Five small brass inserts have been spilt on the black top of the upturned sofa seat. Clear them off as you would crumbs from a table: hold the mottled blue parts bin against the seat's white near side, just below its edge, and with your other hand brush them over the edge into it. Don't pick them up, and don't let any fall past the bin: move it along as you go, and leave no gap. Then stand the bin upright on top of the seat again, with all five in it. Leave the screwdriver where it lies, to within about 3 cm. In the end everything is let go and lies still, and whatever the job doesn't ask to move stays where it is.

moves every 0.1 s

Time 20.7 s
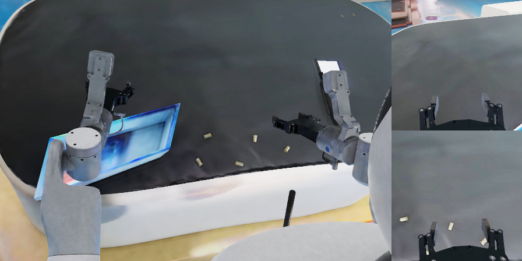C552 R589651379477557579596500528071e633643259 L479652391504527596600497497071e483647249

R504503502499493496486 L501500491499505503495
R509506504499485493486 L503500482497510506495
R516507506500483490478 L501500478496511508490
R518508506499484490485 L501499478496511507493
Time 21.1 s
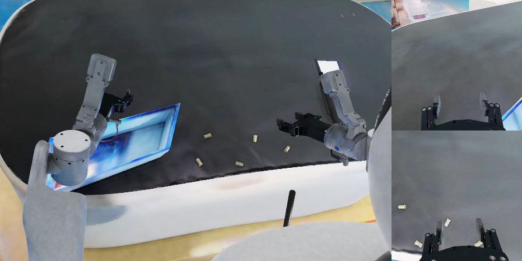C552 R591653379466560572588493547050e647635263 L481652384515531594599504483063e476645244

R516508506499483490478 L501500478496511507490
R515507506499483490485e544456521 L501500478497511508494
R516507506499484489480e538456521 L501501477497511508491
R517507506499483489487 L501502477496511508494
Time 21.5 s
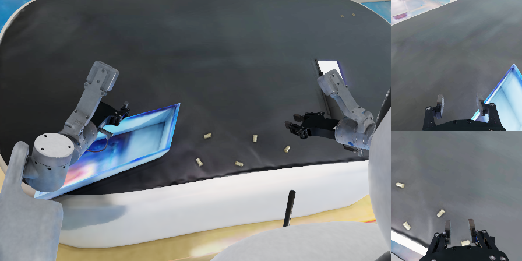C552 R595657381457567561572484568025e662619271 L482652375526538589593513467052e465641239

R516506507499483490484 L501503478496511508492
R517506508500484490490 L502503478496511507495
R515505508500484491489 L502505478496511507494
R515505507499484491494 L501506478497511508500
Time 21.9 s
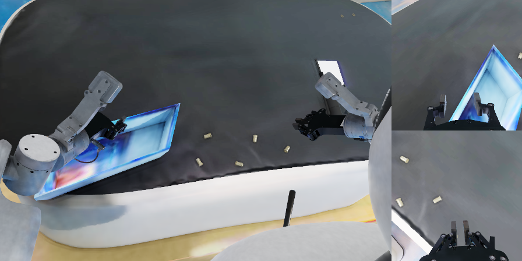C552 R600661382452573548550477584009e667609278 L484653366536546581585520451045e456635235

R514504508500483491495 L501508478497512508500
R514503509500483491500 L502509478496512507500
R513504509499484492495 L501510478496511507500
R512503509500484492500 L501511478496511508500
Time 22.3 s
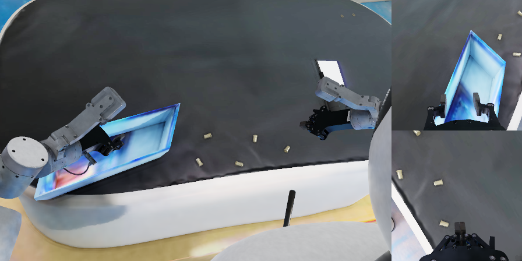C552 R606664384452580535524474594000e667606286 L485657358544554572573525437044e448628232

R510503508500484492500 L501513477496511508500
R510503508499484492500 L502513477497511508500
R508503508499485494500 L503513479496511507500
R506502508500487495500 L503511482496509505500
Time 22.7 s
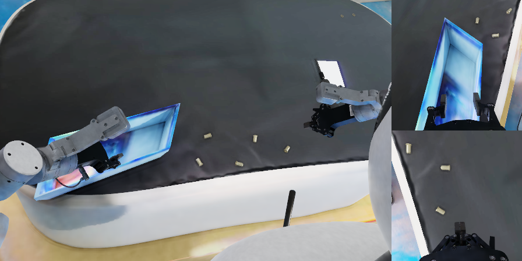C552 R611666386454586522498474597000e663605294 L486661349548562562560529425044e443622230

R505502506500490495500 L501509486498507504500
R502500504500495498500e499490510 L500506491499504503500
R501500503500495498500e500488509 L500506492498503503500
R507500504500495496500 L501505492498504502500
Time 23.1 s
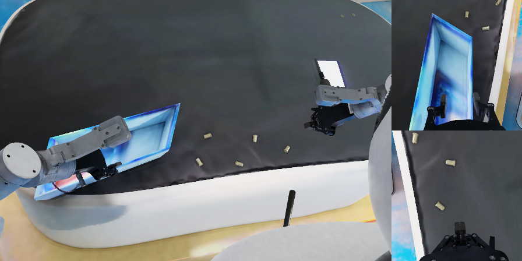C552 R612668387457588518488475596000e662603298 L486663346549565558553530421044e441620229

R505500504500495497500 L502505492499504502500
R502501502500495498500 L501505492499504502500
R502502502500495498500 L501506492498504502500
R502502502500494498500e499490509 L500505492498503503500
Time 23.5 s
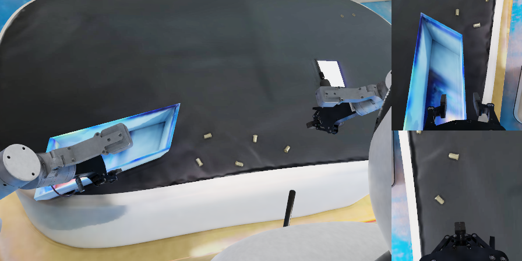C552 R613669387458590514480476595000e661602300 L487665343551567554548530418044e440618229

R501501501500496499500e500488508 L500504495499502502500
R503497503 L500502497
R502497503 L500502498
L500502499
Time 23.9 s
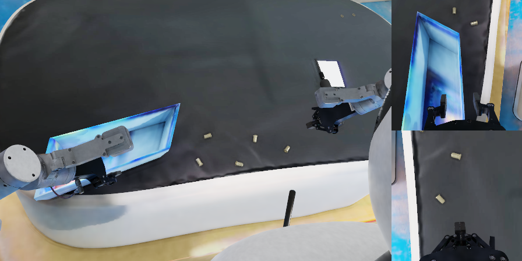C552 R614668388459590513477476594000e661600302 L487665342551568553547530417044e439618229

hold
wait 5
L501511503500500500493
L503522507500500500493
L505526510500500500491
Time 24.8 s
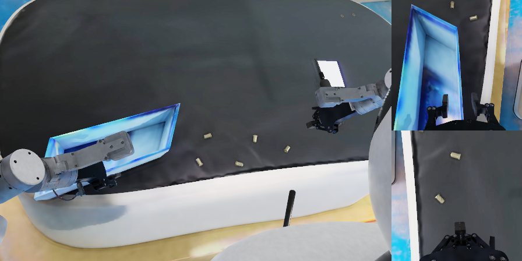C552 R614668388459590513478476594000e661600302 L487672343550569552546530417037e440620231

L505525510500500500494
L504514507
L502507504500500499486
L500505503501500499487
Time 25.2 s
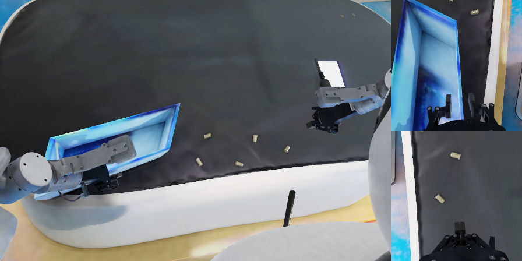C552 R614668388459590513478476594000e661600302 L488677346550569552546530416025e442623233

L501504501500500499472
L501501501500499500479
L501499501500500500490
hold
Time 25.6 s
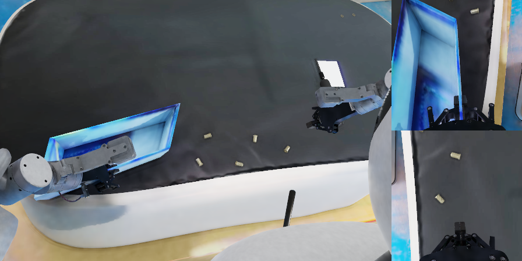C552 R614668388459590513478476594000e661600302 L488678346550569552546530416003e442623233

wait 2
L502481495
L504463489
L502471493
L500489499
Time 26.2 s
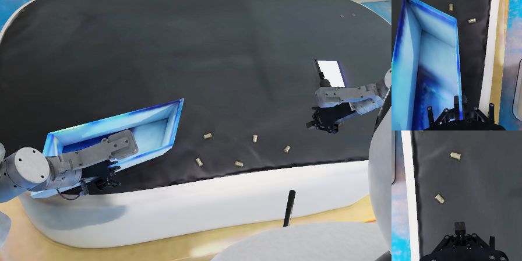C552 R614668388459590513478476594000e661600302 L489670343551569552546529416003e440620231

hold
L500497501
L500497501
L500497501
L500497501
L500497501
L500497501
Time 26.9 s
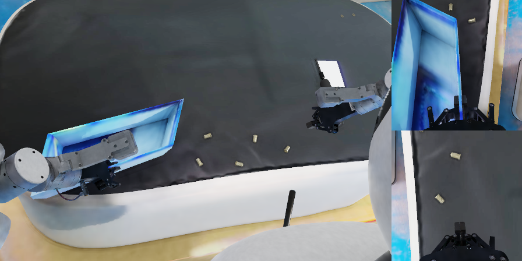C552 R614668388459590513478476594000e661600302 L489670343551569552546529416003e440619231

L500498501
hold
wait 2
L514500495498501500497
L528501489496502499497
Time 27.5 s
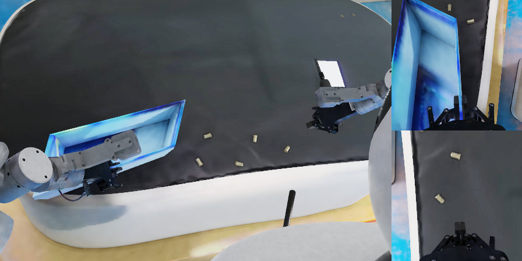C552 R614668388459590513478476594000e661599302 L492670341551570550546528416003e440620231

L537500486495503498497
L526500491497503499497
Re502491503 L525500491497503499497
Re502489503 L530501489496503499497
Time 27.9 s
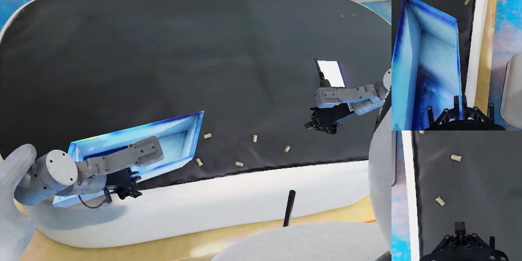C552 R613669388458590513478476594000e661598302 L503670337553572544543522412003e442622233

R504498501 L537500486495504499497
R502498501 L526499491497502499497
L526498492497502499497
L531500489496503499497
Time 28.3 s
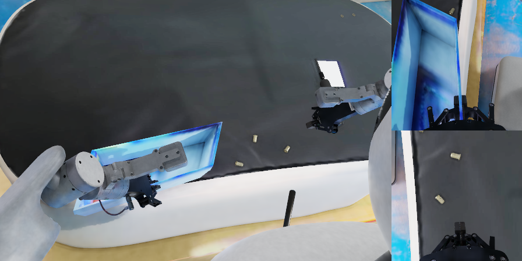C552 R614668388459590513478476594000e661597302 L514671332555574538540517410003e444625236

L538499486496504498497
Re501491503 L526499491497503499497
Re501490503 L526499491497503499497
R502498502 L530500489496503499497
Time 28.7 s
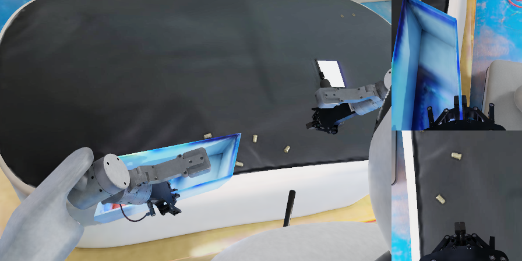C552 R614669388459590513478476594000e662595303 L525671328557576532537511408003e447628240

R501498501 L538499485495504498497
L526499491497503499497
L527499491497503499497
L531500488495503499497
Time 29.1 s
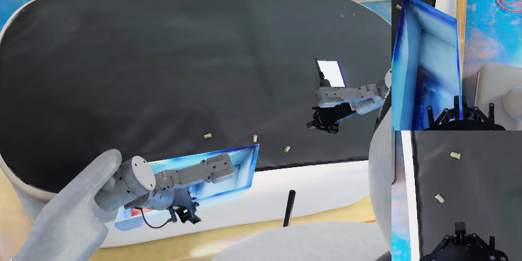C552 R614668388459590513478476594000e662594303 L536671324559577526534505406003e451632245

Re500493503 L539499485495504498497
Re500492503 L526499491497503499497
R501498502 L526501493497503499497
R500498502 L531505492497502499497
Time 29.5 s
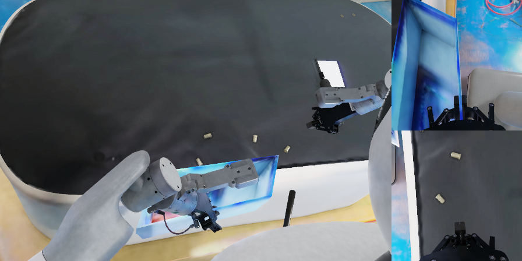C552 R614668388459590513478476594000e662592303 L548672320560577520531500405003e456636250

L539505489496503498497
L526504492497502499497
L524509500
L527517504
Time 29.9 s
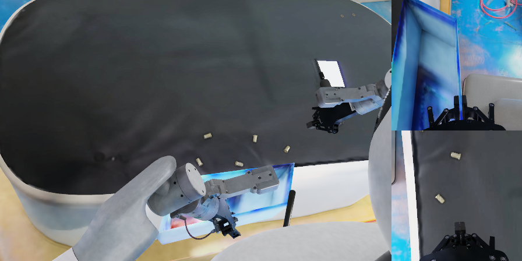C552 R614668388459590513478476594000e662592303 L559676319561577517529498404003e463640254

L534519502500502500497
Re500493503 L524512500
Re500492503 L523513502e522508501
R502498502 L527518505501500500497e527510501
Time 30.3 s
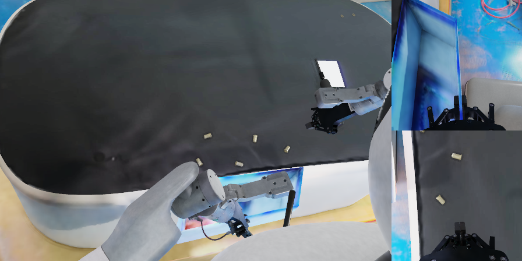C552 R613669388459590513477476594000e662591304 L568682321561577518529499404003e472644256

R501498501 L534520501
L524514499
R493512500500500499500 L523514501501501500497
R485525499500500498500 L527519504
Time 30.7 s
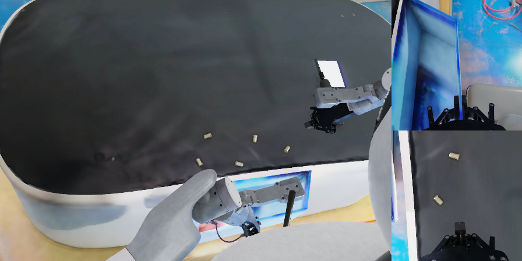C552 R612671389460590514478475594000e662591305 L578689323561577519529501404003e480646257

R479532497499500497500 L533520502
R485523496 L524513501500501500497
R490521498 L524513502
R494523501 L527516504502500500497
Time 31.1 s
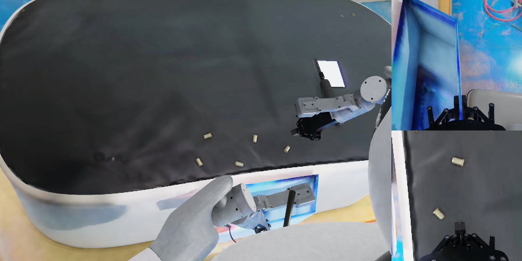C552 R607680389461591514477476594000e658594307 L587696325560577519529502404003e489647259

R493524500 L528516502
R494520500500500499500 L524513501
R497512500 L514508499
R499507498 L512504503e505498512
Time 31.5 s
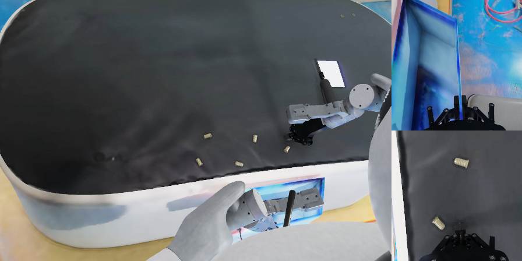C552 R605686389462591514477476594000e656597309 L594702326561577520529501404003e496647261

R500505498 L512504506e505497515
R500505497 L512503507
R500504498 L512502505
R500503498 L511502503501501500497
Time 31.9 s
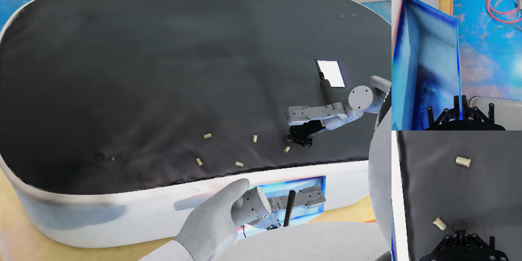C552 R605687389462591514477476594000e656598309 L597704329560577520529502404003e498646265

R500503498 L509501503
R500504498 L509501503e502497512
R500504498 L509501503e501496513
R500503498 L506502505
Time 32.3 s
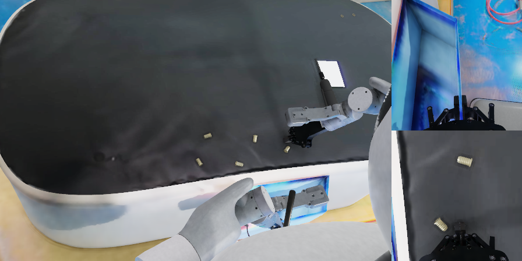C552 R605688388462591514477476594000e656598308 L600705330561577520528502404003e498645268

R500502499 L504501502
L503499501
L502498501
L502498501
L503498501
L503498501
L502498501
L502498501
L502498501
L502498501
L502498501
L502498501
L502498501
L502499501
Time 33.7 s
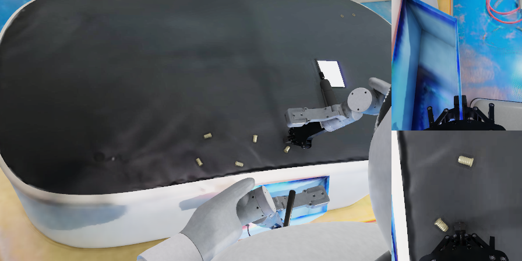C552 R605689388462592514477476594000e656598308 L600705330561577520528502404003e499645268

hold
hold
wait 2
R501503490
R503506480
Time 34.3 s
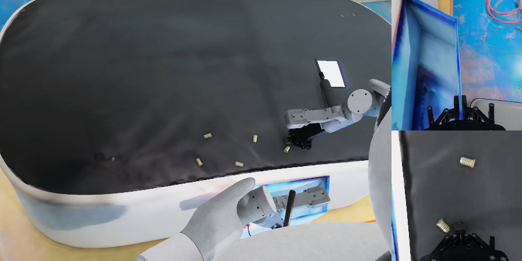C552 R605689386462591515477475594000e657598307 L601705330561577520528503404003e499645269

R506509470
R509509466
R510510464 Le495498507
R510510465 Le494497508
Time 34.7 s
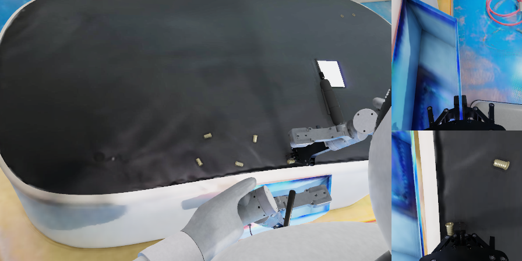C552 R607692374462591515477475594000e664596299 L602704331561576520528503404003e499645270

R511510465 L496502500
R511510465 L496503499
R501494481 L496503499
R490477498 L496503499
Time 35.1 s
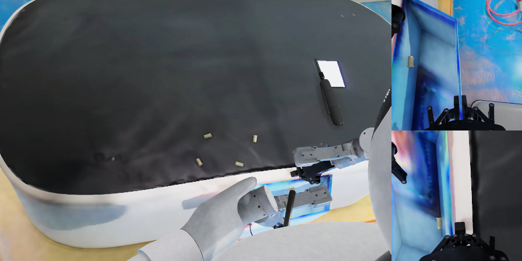C552 R608693363463592513477477595000e668593294 L602704331561576520528503404003e498644271

R485471509 L496503499
R483479519 L495503498e492498506
R479487526 L493503497e490498506
R474489529 L492503497
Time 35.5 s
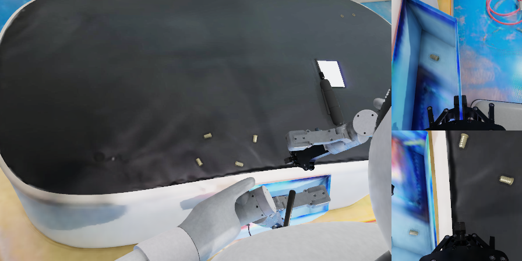C552 R602687369463592513477477595000e666593297 L601704330561576520528503404003e496644272

R474489529 L491502496
R474489529e481513521 L490502496
R475489529e480512520 L490504496
R474491527 L488504495
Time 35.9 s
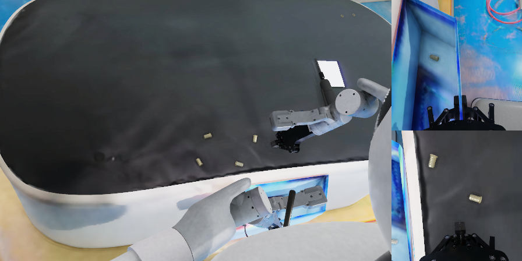C552 R591683381463592513477477594000e657598307 L598704330561576521528504404003e493644271

R475491527 L486504495
R474488529 L486504494e486499500
R478500527 L483503494e483498499
R481512525 L479503494
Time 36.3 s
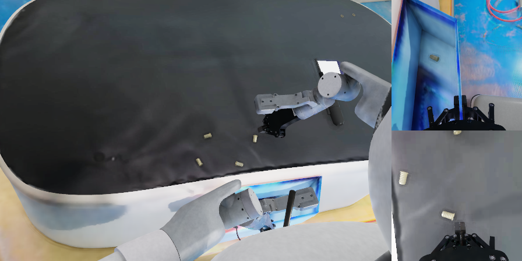C552 R583683391462592514477476594000e648601314 L592704328561576521528504404003e487644270

R489513512 L478503493
R495510501 L478504492
R502508487 L479503493
R504508477 L481502494
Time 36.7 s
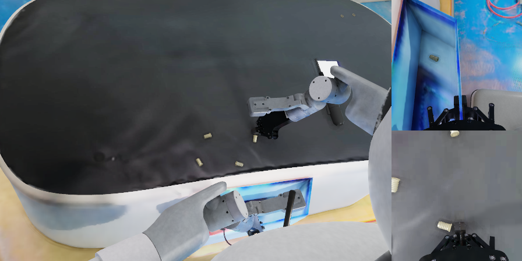C552 R580687390462591515477475594000e646603315 L584704327561577521528504404003e480643268

R507509467 L484502495
R509510464 L486503495
R507507477 L491503496
R508507477 L492503497
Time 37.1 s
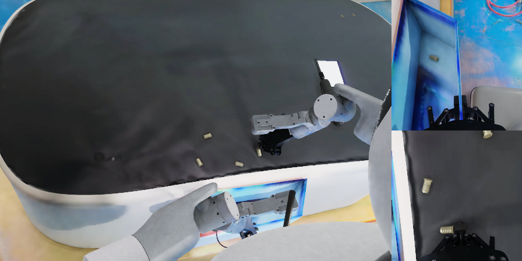C552 R582690379462591515477475594000e653602309 L580704326561577521528504404003e477643266

R509508469 L491503498
R508507477 L492503498
R508507477 L494503499
R509508470 L496503499
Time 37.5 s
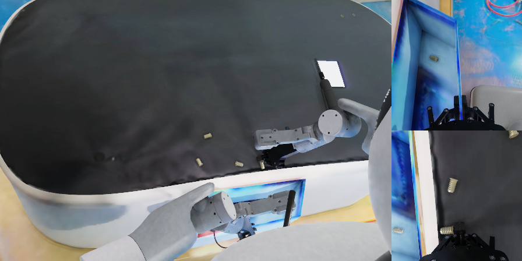C552 R584692369462591515477475594000e658602303 L579704325561576520528503404003e475643266

R509507477 L496503499
R509507476 L497503499
R510508470 L497502499
R508506477 L498502499
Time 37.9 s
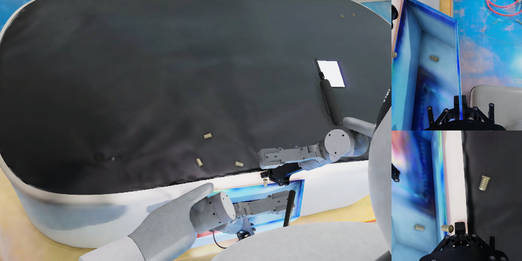C552 R587695359462591514477476594000e663600298 L579704325561577520528503404003e475643266

R498489494 L498502499
R488473503
R488473506e500499500
R483483514e492507507 L495501498
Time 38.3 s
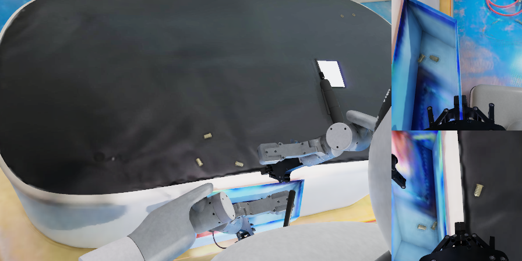C552 R583688359463592514477476594000e663600299 L578705325561577520528503404003e475643265

R476492518 L490501496
R474493518 L491501496
R475491521 L488500495
R476491521 L485499494
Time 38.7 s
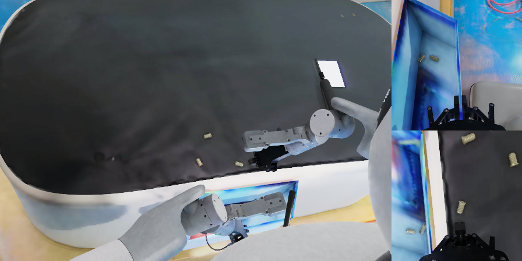C552 R574686366463592513477477595000e656603305 L573705324560577520528503404003e471642264

R476491519 L484500494
R485494513 L491500496
R491502509 L492499496
R494508509 L490499496
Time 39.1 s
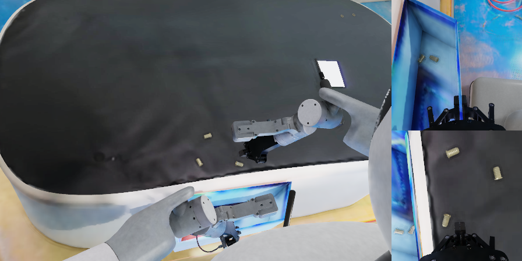C552 R568686370462592514477476594000e651605309 L568705323560577520528503404003e467641261

R494509507 L489500496
R495507506 L491500496
R496505505 L493499497
R498504502 L494499497
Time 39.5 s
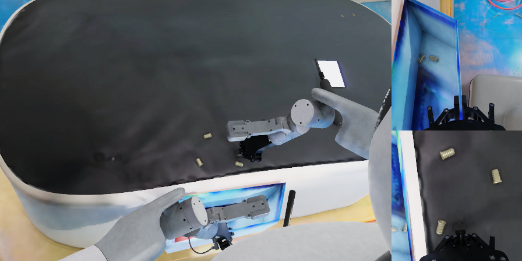C552 R566689372462592514477476594000e649607311 L564705322560577520528503404003e463639260

R499504500 L495499498
R500505499 L494499498
R500505498 L494499499
R501503499 L496500499
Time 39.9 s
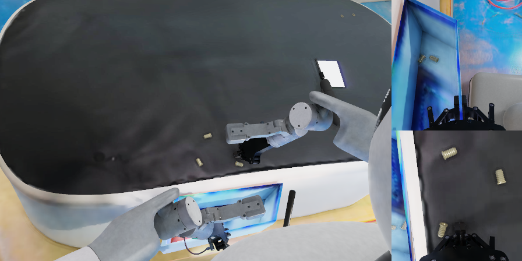C552 R566691372462592514477476594000e648608310 L562705321561577520528503404003e461638259

hold
hold
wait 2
R503503490
R505505480
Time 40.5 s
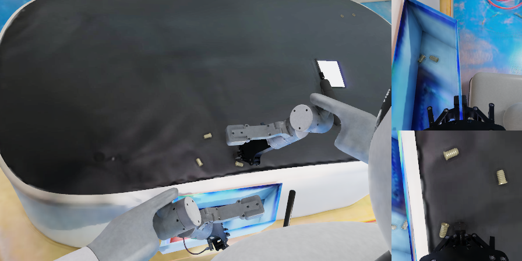C552 R566691370462591515477475594000e650608309 L561705321561577520528503404003e461638259

R508509470
R509509468
R510510466
R510510466
